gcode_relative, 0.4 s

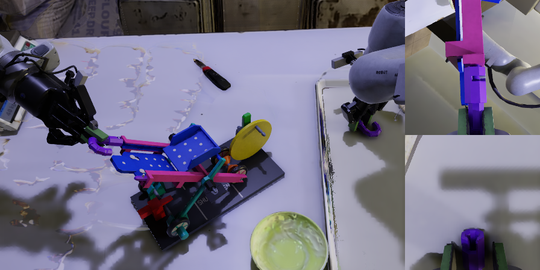R 699 -248 18, 3 4 -100, 50 -87 -2, 34. L 432 300 275, -45 -81 -37, 41 -55 73, 13. Camera -8 13 846, 62 13 -78, 9 -99 -9

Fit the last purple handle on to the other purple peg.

T1 G91 G1 X0.5 Y1.5 Z-0.9 A0.3 B0.1 C0.0 S30.8
T2 G91 G1 X-0.6 Y0.1 Z0.1 A0.4 B-0.4 C-0.3 S0.0
